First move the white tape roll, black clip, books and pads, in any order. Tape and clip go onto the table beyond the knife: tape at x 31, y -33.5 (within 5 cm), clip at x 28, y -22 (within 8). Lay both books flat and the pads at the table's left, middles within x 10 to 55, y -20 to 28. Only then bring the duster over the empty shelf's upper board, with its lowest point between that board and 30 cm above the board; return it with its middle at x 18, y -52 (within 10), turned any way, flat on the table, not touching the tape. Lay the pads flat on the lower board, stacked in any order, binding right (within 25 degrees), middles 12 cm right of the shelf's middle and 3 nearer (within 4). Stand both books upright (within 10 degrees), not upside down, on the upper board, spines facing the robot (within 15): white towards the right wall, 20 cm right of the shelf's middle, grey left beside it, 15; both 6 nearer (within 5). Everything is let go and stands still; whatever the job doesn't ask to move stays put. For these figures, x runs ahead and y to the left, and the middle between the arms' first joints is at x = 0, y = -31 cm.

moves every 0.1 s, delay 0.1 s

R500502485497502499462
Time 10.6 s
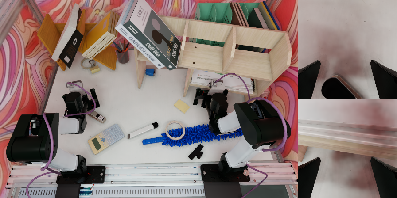C560 R574700375505529596600500495094 L418700369482543589598498521094

R500503470494503499462
R501504457491505498473
R501498468495505499500
R497495470495502499500
R494497467493500498500
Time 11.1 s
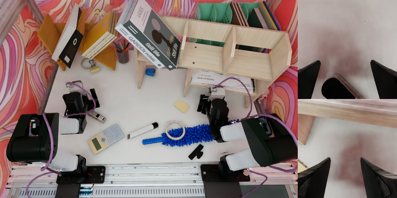C560 R573699364506534594600498494056 L418700369482543589598498521094

R487497467489494496500
R482494474487491495500
R485501478483490494500
R485502479480489492500
R484496478480488492500
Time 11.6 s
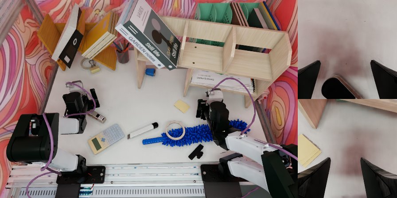C560 R567697354500545589600493503056 L418700369482543589598498521094

R484491475480487492500
R485490469479486492500
R487491464478486492500
R488492457477486491500
R490491453476485491500
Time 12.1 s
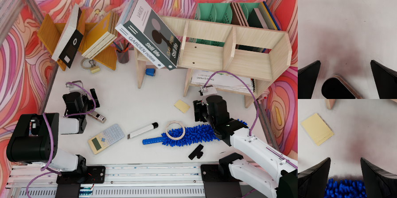C560 R562692347492561579598489519056 L418700369482543589598498521094

R492491450476485491500
R495490449476485491500
R496490449477485491500
R496490449478485491500
R497490449478485492500
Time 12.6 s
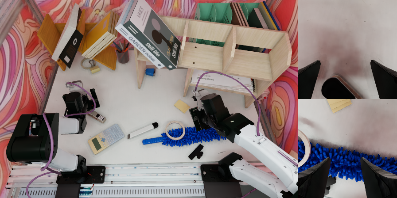C560 R558689331486580558592488538056 L418700369482543589598498521094

R498490449478485492500
R500491450478486492500
R501493450478486491500
R501495451478486491500
R502495453479487492500
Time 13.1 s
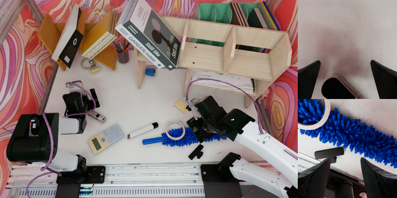C560 R556687315486593534582492557056 L418700369482543589598498521094

R500495458481487493500
R498496462483487494500
R498496473488491496500
R500501482492495497500
R502505490495498498500
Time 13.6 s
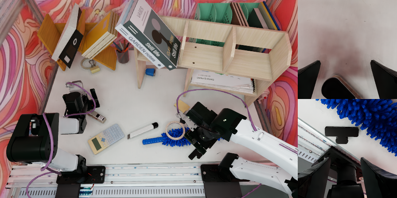C560 R555688302490598514571497571056 L418700369482543589598498521094

R502508492496499498500
R502511492496499498500
R502513492496499498500
R501512494497499499500
R500511495
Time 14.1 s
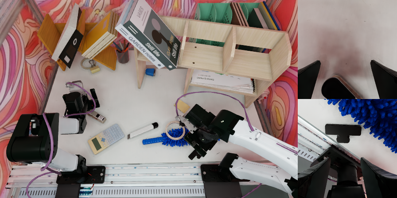C560 R555690301491599511570498571056 L418700369482543589598498521094

R500511495
R500509495
R499506495
R499503496
R499502496
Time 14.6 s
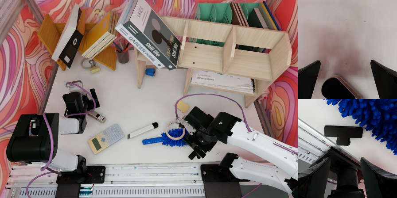C560 R556693300491599511570498572056 L418700369482543589598498521094

R500502495
R501502495
R501502495
R501502495
R501502495
R501502495
R501502495
R501502495
R501501495
R501501496
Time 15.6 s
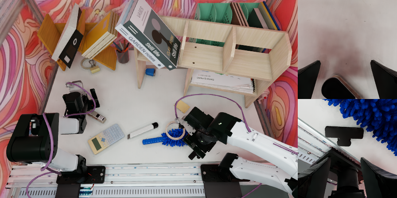C560 R555694300491599510569499572056 L418700369482543589598498521094

R501500497
R502500498
R502500498
R502500498
R502500498
R502500498
R502500498
R502500498
R502500499
R502500499
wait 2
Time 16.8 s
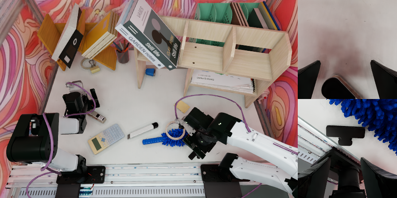C560 R555694299491599510569499572056 L418700369482543589598498521094

R497512502501503501500
R494522505502506502500
R491526507503507503500
R491523508503505504500
R491518508504503504500
R493516507504501503500
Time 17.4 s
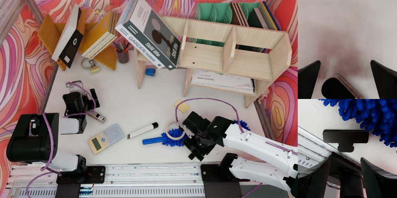C560 R556702298493599508573500568056 L418700369482543589598498521094

R494512506503501502500
R495510506503500502500
R495508506503500502500
R496509505
R497509504502500501500
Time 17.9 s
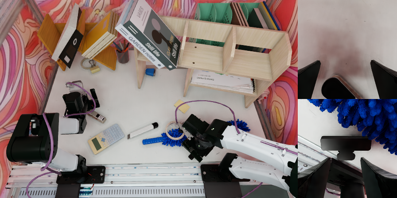C560 R556706298493599508573500568056 L418700369482543589598498521094

R497509504
R496507505
R496504505
R495502506
R495500506
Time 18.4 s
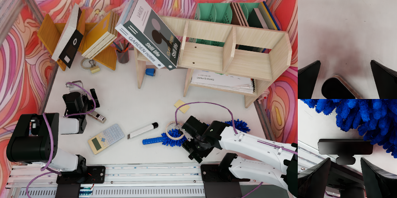C560 R557709298494600507573500568056 L418700369482543589598498521094

R496500505
R496500505
R496500505
R496500505
R496500505
R496500505
R497500504
R498500503
R499500502
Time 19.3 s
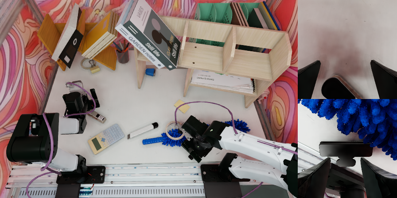C560 R556709298492599509573500568056 L418700369482543589598498521094

hold
hold
hold
R500500501500500500460
R500500500500500499460
R500500500500500499460
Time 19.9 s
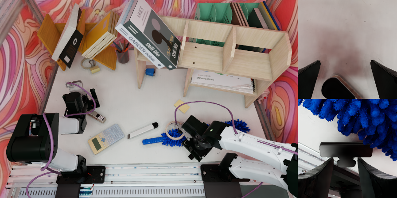C560 R555709299492599509573500568039 L418700369482543589598498521094

R500500501500500500468
R500500501500500500468
R500500500500500500468
R508490490497501496490
R515480479495503493490
R512461481495502494490
R505444489498502497490
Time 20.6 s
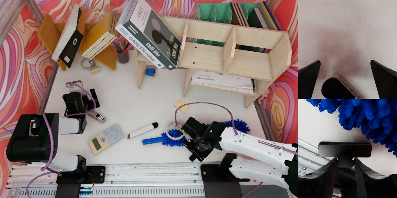C560 R557708296495600506573499568032 L418700369482543589598498521094

R485441509502504501490
R473448521503505503490
R469466525502506502490
R468478527502506502490
R468485528503507502490
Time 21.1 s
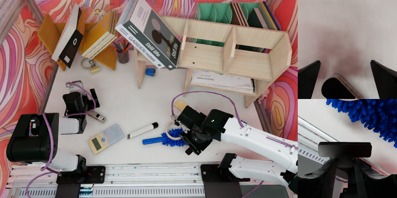C560 R549691300493599508576500565032 L418700369482543589598498521094

R475487523504505503490
R470489527504506504490
R468492529504507503490
R463493533503508502490
R459493536504508502490
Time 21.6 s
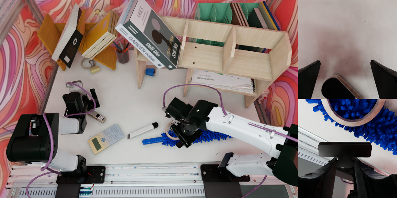C560 R539690307493600507579501561032 L418700369482543589598498521094

R459493537504509502490
R463492534504508502490
R463494534503508502490
R464495534503508502490
R466496533503508502490
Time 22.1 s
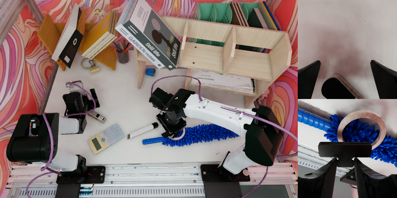C560 R523691319494600508584501554032 L418700369482543589598498521094

R466499533503509501490
R466502533503509501490
R468502532503509501490
R469506531503509501490
R469508531503509501490
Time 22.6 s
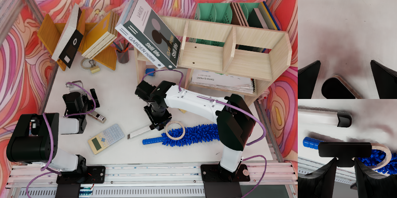C560 R511694327495600508588501548032 L418700369482543589598498521094

R472506528503508501490
R472508528504507502490
R475507526504506502490
R475506526504505502490
R480503522504504502490
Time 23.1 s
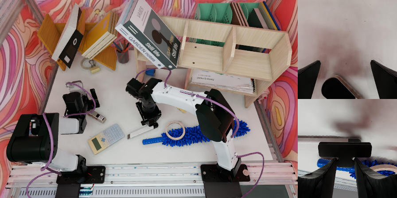C560 R501700335496600508591501542032 L418700369482543589598498521094

R486504518504503502490
R491505514503502501490
R492505514503502501490
R492505514503501501490
R494504512503501501490
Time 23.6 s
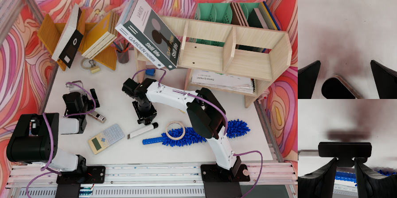C560 R497706338496600508592500540032 L418700369482543589598498521094

R496501511504501502490
R496501511504501502490
R498503509503501501490
R501504507
R503504506
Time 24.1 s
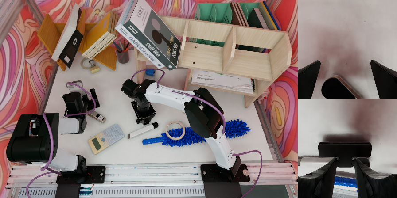C560 R495707339494599510592502540032 L418700369482543589598498521094

R504504505
R505503504
R505503504
R504502504
R504501504
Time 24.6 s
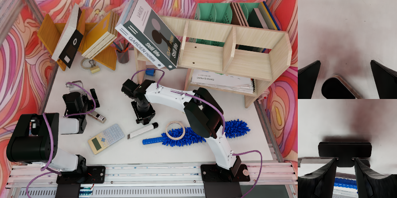C560 R495707339494599510592502540032 L418700369482543589598498521094

R504501504
R504501504
R504501504
R504501504
R504500504
R504500504
R503500504
R503500503
R503500503
R503500503
R503500503
R503500503
R503500503
R503500503
R503500503
R502500502
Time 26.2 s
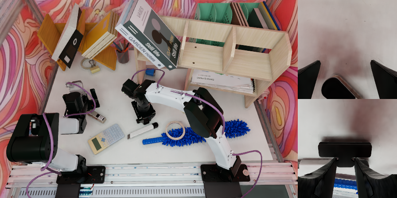C560 R495708340494599511592501539032 L418700369482543589598498521094

hold
hold
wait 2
R504498496498500498514 L500493493495499499500
R508497493497500496514 L500485487491497497500
R508481492497498496514 L511466493496497494500
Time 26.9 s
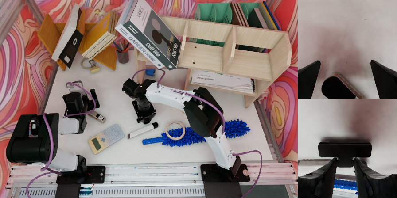C560 R496708340495599511592500539038 L418701367482545587598498521094

R507465492497497497500 L522448506504497491500
R501452499502493503500 L535448511508499489500
R496445506506489510500 L542455510508500487500
R499448508509485514500 L539462506507499487500
R500449510511484517500 L535463506508498487500
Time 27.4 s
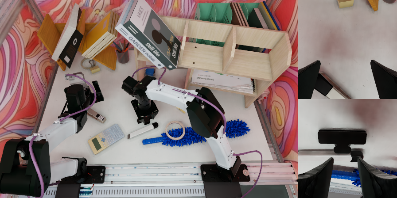C560 R498701340497599510590499543045 L430684369489540591598487518094

R502457508510485516500 L527466506508497489500
R504467506510484516500 L526464506508498489500
R504474505510483516500 L527462506508498489500
R505477503510483515500 L527461506509499490500
R505474504511483517500 L530458505510499489500
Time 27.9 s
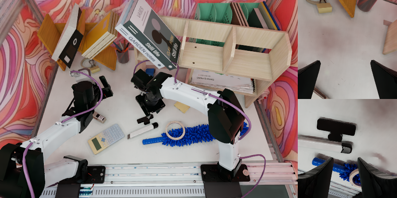C560 R504692341483597517583505555045 L443674370496535594596475513094

R504471504512482518500 L530458503509499489500
R505472502512482518500 L531457503509499488500
R505472502512482517500 L531454502509499487500
R505474502513482517500 L530455502509499487500
R505476501513482517500 L530456500509499487500
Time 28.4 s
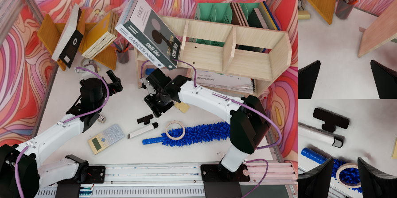C560 R511688341469592522574509567045 L456663370504527596593463507094

R506477499513482517500 L530455500509500487500
R505476499514482517500 L530455499509500487500
R503476499514482517500 L530455499509500487500
R503477498515482517500 L530455498508500487500
R504478498515482517500 L531456498508500486500
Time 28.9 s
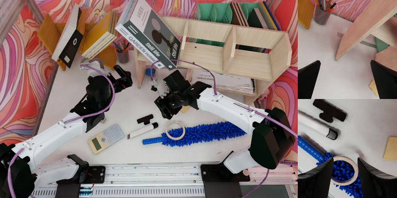C560 R519685340455586526562510578045 L470650369511517598587451498094

R504479497515482517500 L530457499507500486500
R504479496515482516500 L531459498506500487500
R504480495515483516500 L532458497507501487500
R504481494515483515500 L532457496507501487500
R505483494515485515500 L532459496506502488500
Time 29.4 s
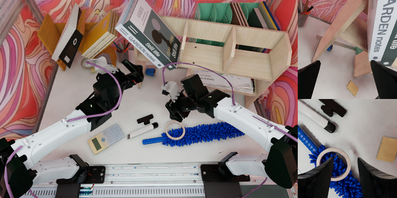C560 R526683337442577528551507586045 L483638366518509598580441491094

R504484495515486514500 L530460497506502488500
R502486495514488513500 L526462497506502489500
R499486496512489512500 L521467497505502490500
R496491497511490510500 L515474504504501492500
R495495498509491509500 L511478509503500494500
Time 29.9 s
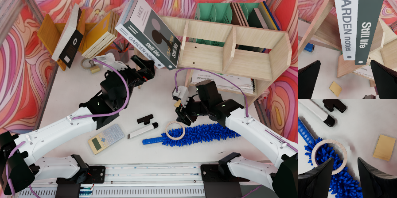C560 R532683335433568531545503590045 L495629364524503597574435484094

R494498498508492508500 L509482512503499495500
R493497499507493507500 L508484511503499496500
R492494500507493507500 L506484510503500495500
R492493501508493507500 L505483510503500495500
R493494500508494507500 L504482510503500495500
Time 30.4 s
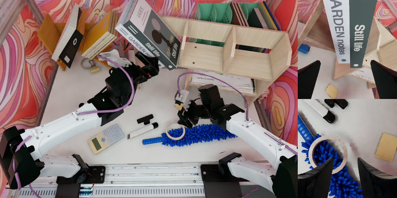C560 R534687334432567530543502590045 L498628367524502597573434484094

R494495500507494507500 L504482511503500495500
R493492500507494507500 L503483509503500496500
R491488502507494507500 L502485507503500496500
R490487502507494507500 L501485505503500496500
R490487501506494506500 L501485504503500496500
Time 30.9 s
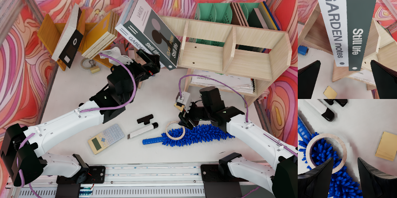C560 R535689334431566531542502591045 L499627368524502597573434483094

R491487500506494506500 L501485504503500496500
R491488500506494506500 L501486504503500496500
R491488500505494506500 L501486504502500496500
R491488500505495506500 L501486504502500496500
R491488500505495506500 L501487504502500496500
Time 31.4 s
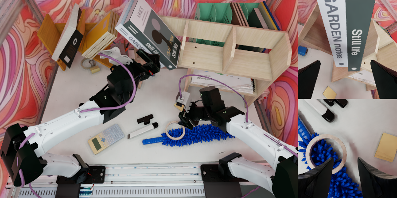C560 R534689334431565531542501591045 L499627368524501597573433483094

R491488500505495506500 L501487504502500497500
R491488500505495506500 L501487504502500497500
R491488500505495506500 L501487504502500497500
R491488500505495506500 L501488504502500497500
R491488500505495506500 L501488504502500497500
R492489500505495505500 L500490504502500497500
R495492500504496503500 L500492503
R497497500502498502500 L500492503
L500492503
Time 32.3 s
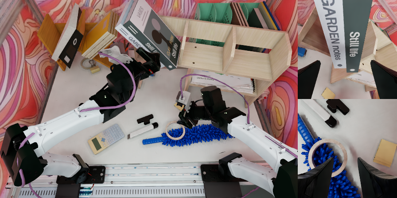C560 R532686334427561531539499592045 L499626369524501597572433483094

L500492503
L500492503
L500492503
L500492503
L500492502
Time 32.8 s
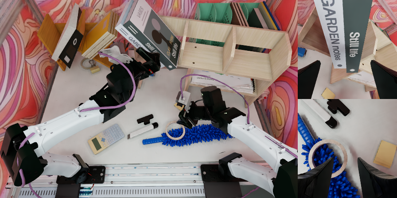C560 R532686334426560531538499592045 L499625369524500597572433483094

L501494501
L501496500
hold
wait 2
R499506504502500500500 L504500509
R497511508505500501500 L507502518500501500500
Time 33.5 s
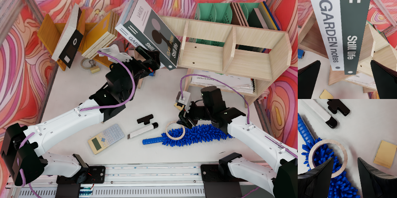C560 R532686334426560531538499593045 L499624370524499597571432482094

R497519507503500501500 L508503525
R498523505 L507505526
R498517505 L505502516
R499513503500500499500 L504498513500501500500
R499510503 L503496511
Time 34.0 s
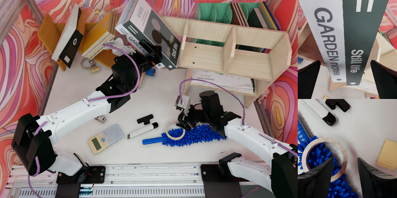C560 R532693334426559532538498593045 L501626378523500597571432483094

R500512502 L502497513
R500511500 L501501510
R500510500498500499500 L501504508499499501500
R500508501 L502502507
R500510500 L502500508
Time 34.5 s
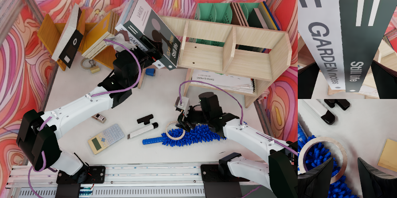C560 R532696334426559532538498593045 L502625383523499597571432482094

R500511499 L501501509
R501511499498500499500 L500502510
R500509500 L500502508
R500506500 L500502504
R500505500
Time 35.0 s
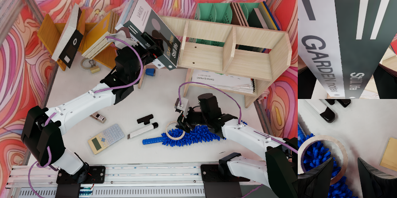C560 R532698334426560531538499593045 L503625386523499597571432483094

R500504500
R500504500
R500504500
R500504500
R500503500
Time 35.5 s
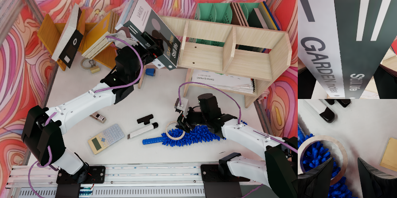C560 R532699334426560531538499593045 L503625386523499597571432483094

hold
hold
hold
hold
R500499500500500499460 L499501500500500500460
R500499500500500499460 L499501500500500500460
